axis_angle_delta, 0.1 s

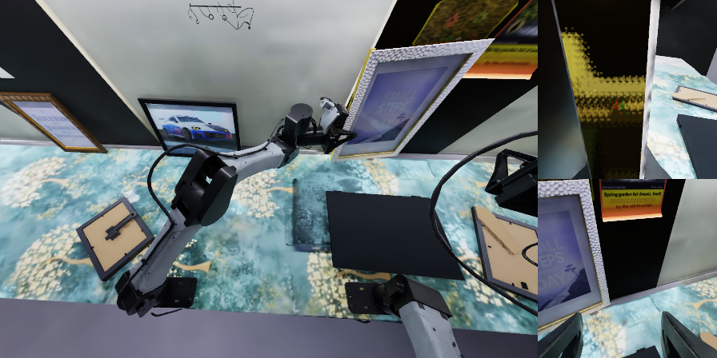R 218 -401 342, 90 -37 -23, -37 -93 5, 59. L 434 -240 177, 10 -99 1, -99 -10 11, 15. Camera 64 1 553, 48 2 -88, 2 -100 -1

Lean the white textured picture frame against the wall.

right position: -0.1 1.2 -2.7; rotation: 0.44 0.74 0.50 6.0; gripper: 6.0
left position: 1.5 0.7 -2.3; rotation: 0.62 0.75 -0.24 2.5; gripper: 0.0
